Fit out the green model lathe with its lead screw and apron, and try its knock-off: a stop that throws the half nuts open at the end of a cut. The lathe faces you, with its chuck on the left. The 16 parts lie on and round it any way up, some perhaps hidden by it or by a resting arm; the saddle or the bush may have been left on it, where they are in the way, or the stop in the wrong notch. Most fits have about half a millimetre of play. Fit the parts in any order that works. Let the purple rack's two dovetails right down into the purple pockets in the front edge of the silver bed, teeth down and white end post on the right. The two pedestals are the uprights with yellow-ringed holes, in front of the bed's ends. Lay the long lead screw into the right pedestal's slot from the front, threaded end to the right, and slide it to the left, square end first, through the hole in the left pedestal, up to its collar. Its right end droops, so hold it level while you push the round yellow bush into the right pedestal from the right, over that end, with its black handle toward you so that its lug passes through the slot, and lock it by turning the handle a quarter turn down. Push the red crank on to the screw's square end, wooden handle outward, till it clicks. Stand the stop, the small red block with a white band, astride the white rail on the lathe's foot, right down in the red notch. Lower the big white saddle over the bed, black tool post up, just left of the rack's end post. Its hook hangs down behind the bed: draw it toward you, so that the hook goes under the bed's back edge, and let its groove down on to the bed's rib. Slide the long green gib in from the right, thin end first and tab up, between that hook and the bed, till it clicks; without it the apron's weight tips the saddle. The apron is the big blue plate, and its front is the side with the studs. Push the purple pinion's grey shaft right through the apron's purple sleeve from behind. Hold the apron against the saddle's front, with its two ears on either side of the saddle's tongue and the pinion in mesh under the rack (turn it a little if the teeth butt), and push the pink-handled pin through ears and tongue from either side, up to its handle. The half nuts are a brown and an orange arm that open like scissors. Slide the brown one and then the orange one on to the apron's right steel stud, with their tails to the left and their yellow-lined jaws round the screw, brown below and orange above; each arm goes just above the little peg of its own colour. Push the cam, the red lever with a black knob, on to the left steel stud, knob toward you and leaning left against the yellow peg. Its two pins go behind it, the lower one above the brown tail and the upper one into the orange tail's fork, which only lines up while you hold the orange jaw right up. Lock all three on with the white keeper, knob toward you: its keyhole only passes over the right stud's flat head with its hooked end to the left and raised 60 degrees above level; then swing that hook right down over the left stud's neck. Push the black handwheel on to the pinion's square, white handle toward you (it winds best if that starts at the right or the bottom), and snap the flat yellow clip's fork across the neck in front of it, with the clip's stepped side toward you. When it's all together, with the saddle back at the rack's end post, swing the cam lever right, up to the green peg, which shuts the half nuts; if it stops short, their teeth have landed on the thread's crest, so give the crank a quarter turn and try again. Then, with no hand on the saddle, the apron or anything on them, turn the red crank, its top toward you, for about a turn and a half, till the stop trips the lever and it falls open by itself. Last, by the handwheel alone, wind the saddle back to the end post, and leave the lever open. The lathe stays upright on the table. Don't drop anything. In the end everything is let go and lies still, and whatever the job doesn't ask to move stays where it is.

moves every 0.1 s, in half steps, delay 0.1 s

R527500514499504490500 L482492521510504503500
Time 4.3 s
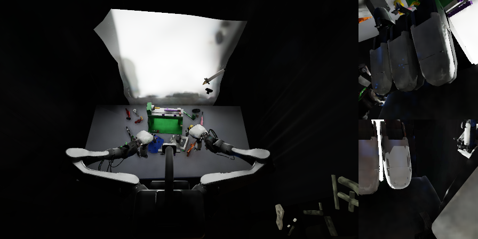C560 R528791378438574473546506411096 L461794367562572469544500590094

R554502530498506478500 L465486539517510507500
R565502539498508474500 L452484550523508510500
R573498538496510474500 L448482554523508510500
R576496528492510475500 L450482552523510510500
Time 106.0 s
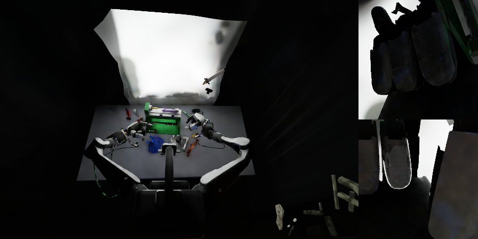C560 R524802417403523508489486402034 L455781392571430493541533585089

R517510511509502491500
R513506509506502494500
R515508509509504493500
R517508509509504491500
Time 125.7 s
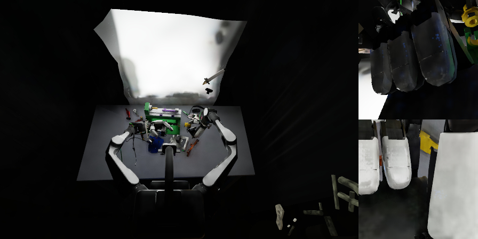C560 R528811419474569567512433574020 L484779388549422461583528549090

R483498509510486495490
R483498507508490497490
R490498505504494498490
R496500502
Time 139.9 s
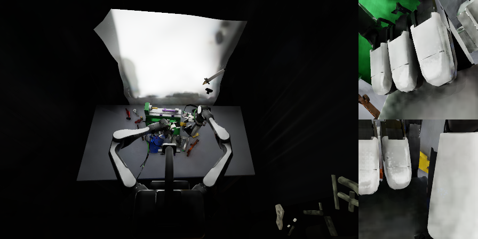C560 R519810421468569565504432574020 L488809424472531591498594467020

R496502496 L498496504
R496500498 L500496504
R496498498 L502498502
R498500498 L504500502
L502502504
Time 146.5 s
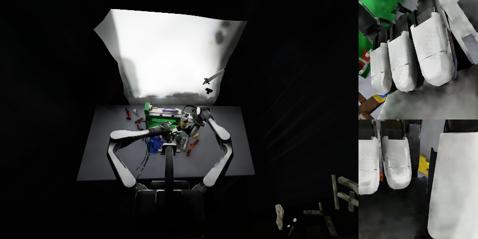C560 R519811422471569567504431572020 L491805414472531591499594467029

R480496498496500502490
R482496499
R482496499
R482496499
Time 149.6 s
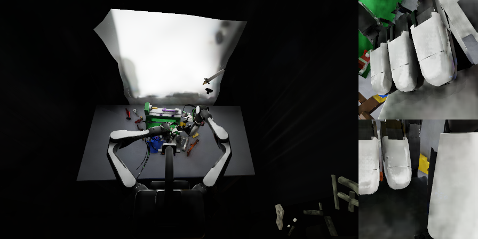C560 R518811422472570565504433574020 L491805414472531591499594467029

R498496498494498504490
R496494498494500504490
R494494498492500503490
R496496498498498502490
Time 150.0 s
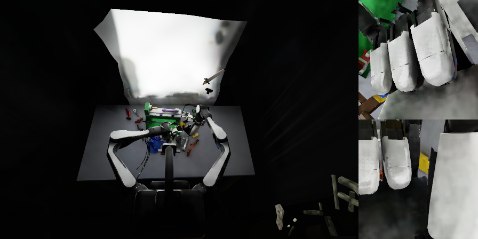C560 R518811422471573562504436577020 L491805414472531591499594467029

R498496498
R498496496508500501490
R496496496510500501490
R496496494512498501490
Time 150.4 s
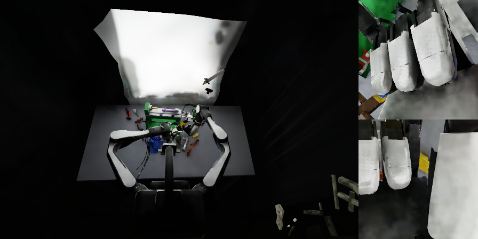C560 R518811422472570565504433574020 L491805414472531591499594467029

R496498494514498501490
R494498494510498501490
R494498494506498500490
R492496495500496502490
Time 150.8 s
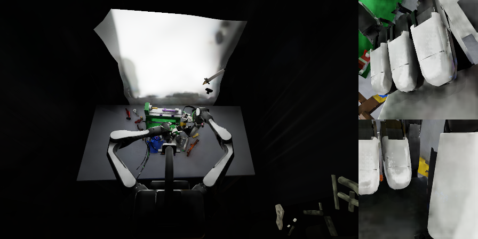C560 R518811422473565570504427569020 L491805414472531591499594467029

R490496495494496504490
R490496497488498505490
R490496497484498505490
R490496497484498503490
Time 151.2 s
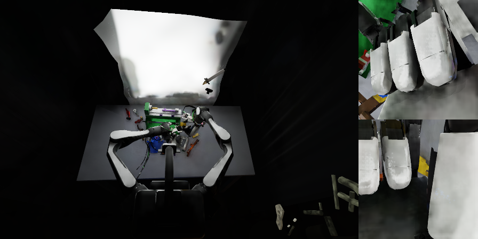C560 R518811422471569566504431573020 L491805414472531591499594467029

R488494499484500503490
R488494499488500503490
R488494499492500503490
R490496497500498502490
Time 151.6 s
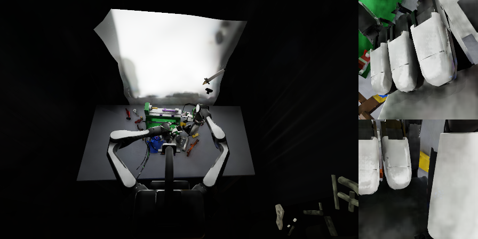C560 R518811422472574561504437578020 L491805414472531591499594467029

R492498495506498502490
R490498495510498503490
R490498495510498503490
R490496495506498502490
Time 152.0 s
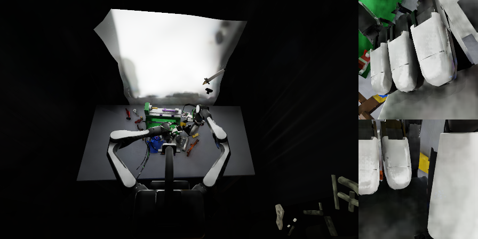C560 R518812422472571565504433574020 L491805414472531591499594467029

R490496495
R490498495
R490498495
R490498495
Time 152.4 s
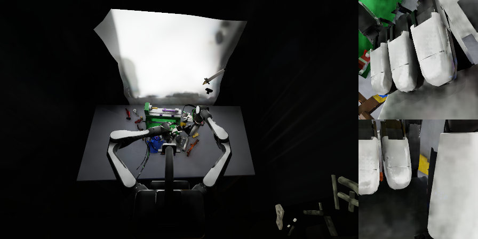C560 R518812422472570566504432574020 L491805414472531591499594467029

R490496495
R490496495
R490496495
R490496495
R490496495
R490496495
R490496495
R490498495
R492496497496498504490
R494492498494498504490
R494492500492500503490
R492492499492500503490
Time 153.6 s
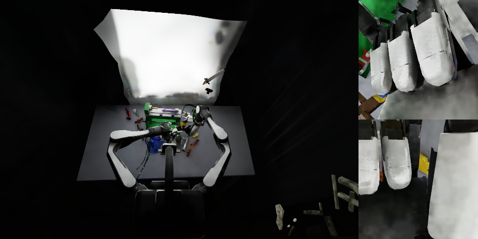C560 R518812422472572564504434575020 L491805414472531591499594467029

R494492500496500502490
R496492500502500502490
R494494498508500503490
R494496496512498501490
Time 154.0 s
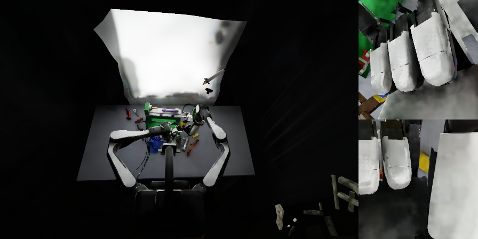C560 R518812422473572564504434575020 L491805414472531591499594467029

R494494496512498501490
R494494494512498503490
R492496493510498503490
R492498493508498503490
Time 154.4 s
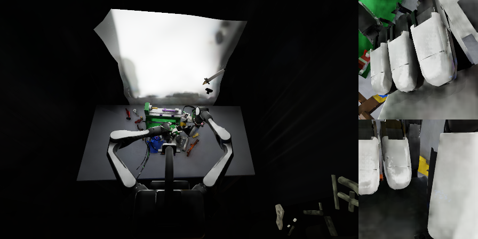C560 R518811422473566570504428569020 L491805414472531591499594467029

R490496493500498504490
R486496495492496503490
R486496497486496505490
R486496497484498505490
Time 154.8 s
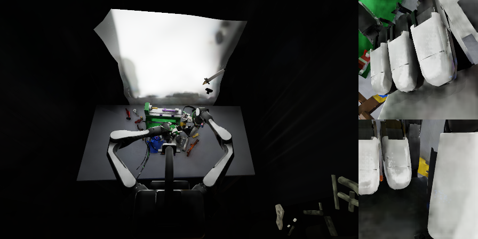C560 R518812422472568568504430571020 L491805414472531591499594467029

R488496499484498505490
R486494499484498503490
R486494499488500503490
R486494501492500503490
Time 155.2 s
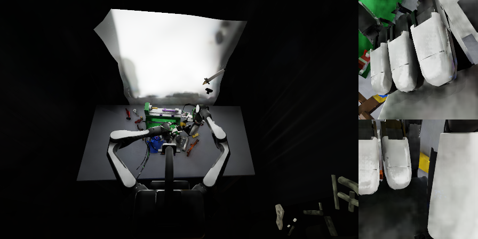C560 R518812422472574562504437577020 L491805414472531591499594467029

R488494499500500504490
R490496497508500503490
R488496497510498503490
R486496495510496503490
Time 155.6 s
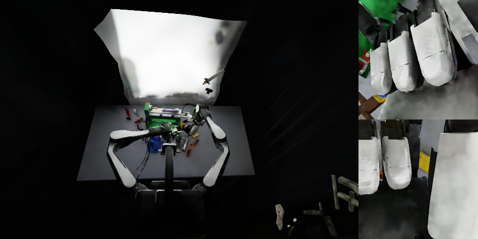C560 R518812422473572564504435576020 L491805414472531591499594467029

R488496495506498502490
R488496495
R488496495
R488496495
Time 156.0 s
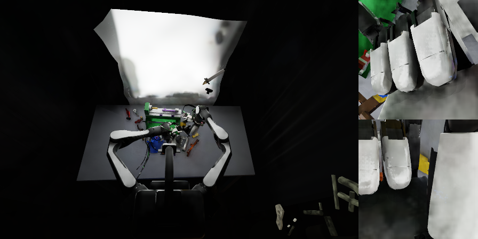C560 R518812422473570566504433574020 L491805414472531591499594467029

R488496495
R488496497
R488496495
R488496495
R488496495
R488496497
R488496497
R488496495
R488496495
R496496498 L495508516
R500496498 L492514529
R504498496500500502490 L487516533
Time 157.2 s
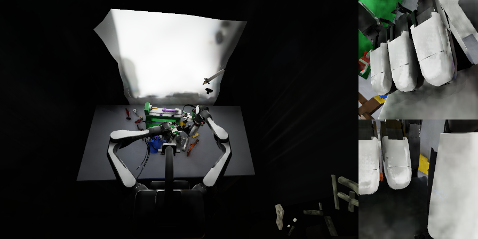C560 R518812422473570566504432573020 L491806416473531591498594467029

R502498496 L490514529
R502496496 L494512522
R502496496 L497510518
R502496496 L495508516
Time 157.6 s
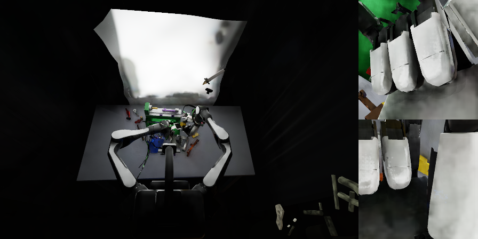C560 R518812422473570566504432573020 L489807421472531591498595468029

R502496496 L495508514
R502496496 L495508514
R502498498 L497508516
L497508510
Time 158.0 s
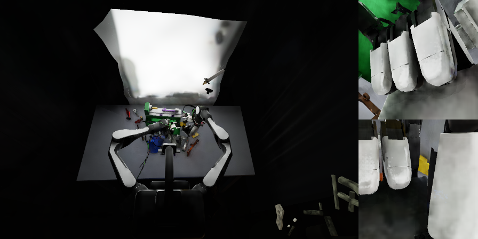C560 R518812422473570567504432573020 L488809424472531591498595467029

L500504504
hold
L502504500
hold
hold
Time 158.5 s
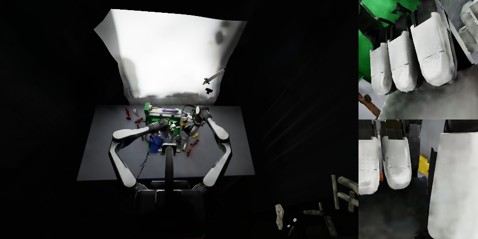C560 R518812422473570566504432573020 L488809424472531591498595468029

hold
L502500498500500500469
L502500500500500500469
L502500500500500500482
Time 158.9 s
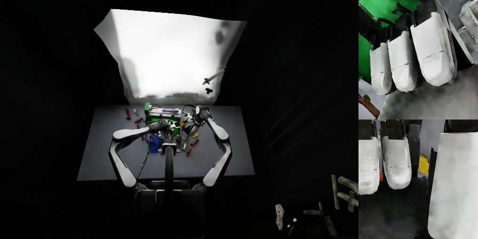C560 R518812422473570566504432573020 L488809424472531591498594467020

L500500500500500500484
L500500500500500500484
L500498500500500500484
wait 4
R500498502 L498500498
R498496504 L498500496
R498498504 L498498496
R496500504 L500496496
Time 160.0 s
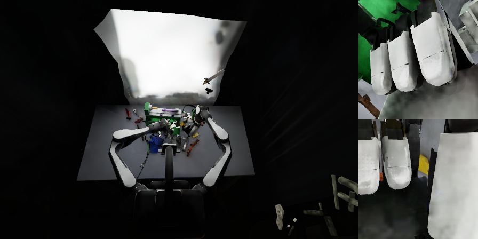C560 R518812422473570566504433574020 L488809424472531591498595467020

R496498502 L502498498
R496496502 L502498500
R496498500 L502500502
R494500500
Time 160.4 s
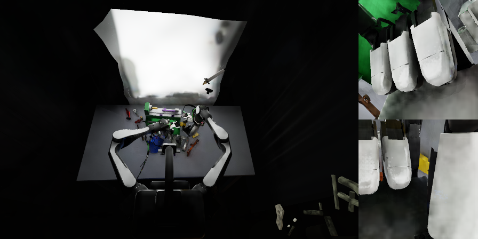C560 R518812422473571566504433574020 L488809424472531591498595467020

R496500500 L502502502
L502504500
hold
R496500502 L500502498
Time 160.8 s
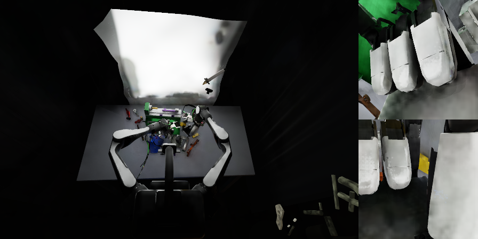C560 R518811422473570566504433574020 L488809424472531591498594467020

R496502502 L500500496
R496502500 L498498496
R496500500 L500496496
R496500500 L500496496
R496498502 L500496498
R496498502 L500496500
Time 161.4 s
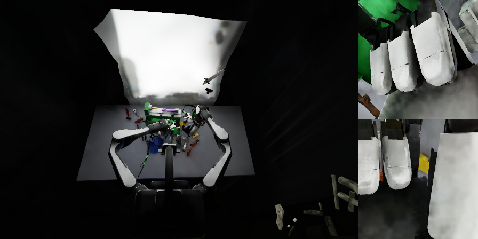C560 R518811422473570566504433574020 L487809424472531591498595468020

R496498502 L502496502
R496500500 L504496504
R496500500 L504500504
L504504504
R494498504 L502504500
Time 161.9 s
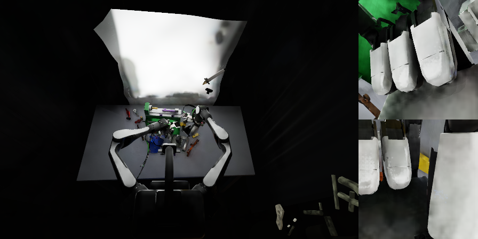C560 R518811422473571565504433574020 L487809424471531591498594467020

R490498505 L500502498
R492498503 L502498498
R492498503 L500496498
R492498503 L502496500
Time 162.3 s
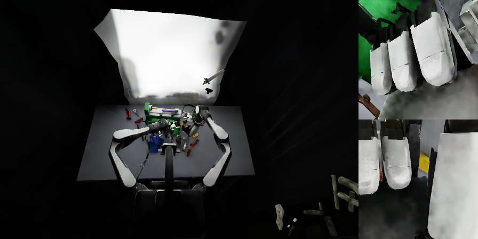C560 R518811422473571565503433574020 L487809424472531591498594467020

R492498503
R492498503
R492498503
R494500504
R492498503
R494498504
R494498504
R492498503
R494498504
R494498504
R494498504
R494498504
R496500500 L500498496
R498502496502502502490 L500496494
R498502498 L502498496
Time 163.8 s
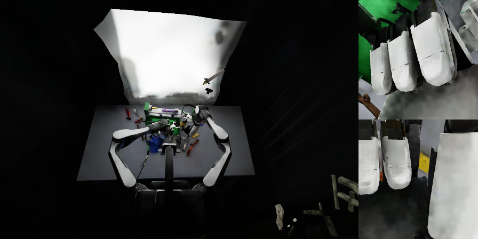C560 R517811421473571565503433574020 L487809424471531591498594467020

R502500502 L504500498
R504500504 L506504502
R502498504 L506508502
R504498502 L506510504
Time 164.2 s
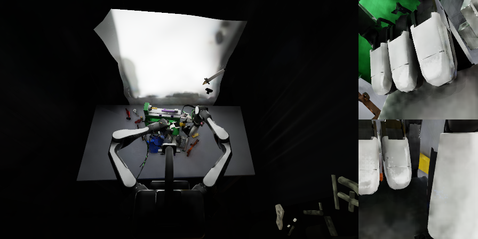C560 R517811421473571565504433574020 L486810424471531590498594467020

R504500502 L508512507
R504500502 L506504504
R504500502 L504496500
R504500502 L500492500
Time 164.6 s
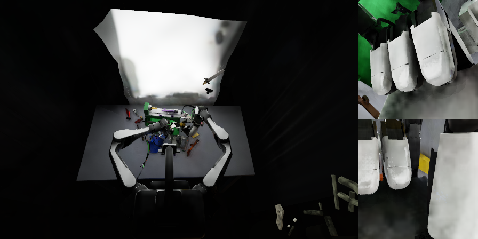C560 R517811421473571565504433574020 L488810424472532591498594467020

R504502502 L496492500
R504502502 L498494496
R504500504 L500496494
R506500506 L504498498
